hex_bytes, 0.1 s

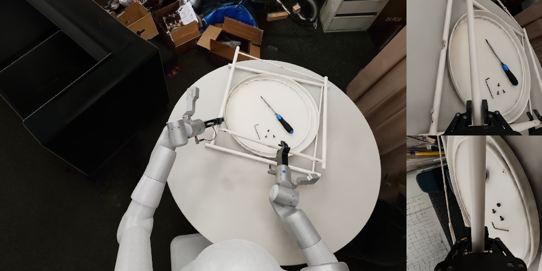R 327 1009 384, 20 42 89, -24 90 -37, 16. L 65 955 476, 59 63 50, 78 -62 -13, 16. Camera 1113, 0 92 39, 100 0 0

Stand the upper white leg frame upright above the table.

7EB7927F179282B799FFF81B7E78177D27E6734FFF
